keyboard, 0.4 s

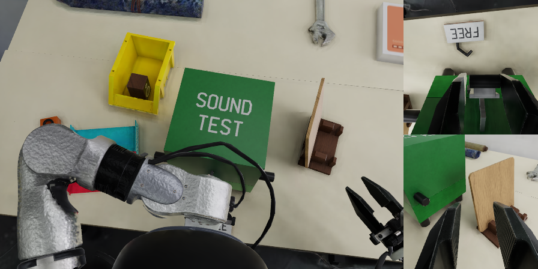R 258 509 124, -47 16 87, 88 1 48, 26. L 5 557 98, 2 100 9, -98 0 19, 28. Camera 683, 0 92 40, 100 0 0

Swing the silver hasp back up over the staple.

L> d6 r23 w29 i5 l1 x5
